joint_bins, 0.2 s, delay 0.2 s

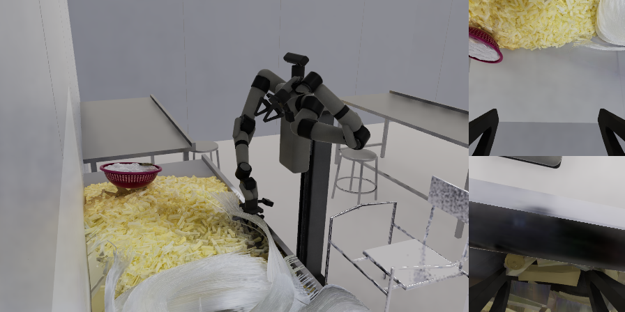R joints -31 -19 -83 -49 -66 -27 -62, 291 204 13, 0 0 -100, -21 98 0, 66. L joints 48 78 126 -135 20 -67 -82, 274 252 522, 77 0 -64, -1 100 -1, 89. Camera 899 1707 932, -31 -89 -34, -94 33 0

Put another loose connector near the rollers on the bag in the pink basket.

128 128 128 128 128 129 127 114 128 128 128 128 128 128 128 253
